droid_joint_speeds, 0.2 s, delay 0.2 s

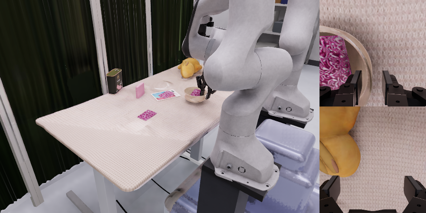R joints 7 4 -16 -131 2 135 36, 514 -319 191, 0 0 -100, -100 -1 0, 72. L joints -32 12 -13 -150 33 164 -31, 302 -75 54, 14 1 -99, -99 0 -14, 24. Camera -223 884 572, 57 -66 -48, -76 -65 0

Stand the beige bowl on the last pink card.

[0.00, 0.00, 0.00, 0.00, 0.00, 0.00, 0.00, 0.16, 0.00, 0.00, 0.00, 0.00, 0.00, 0.00, 0.00, 1.00]
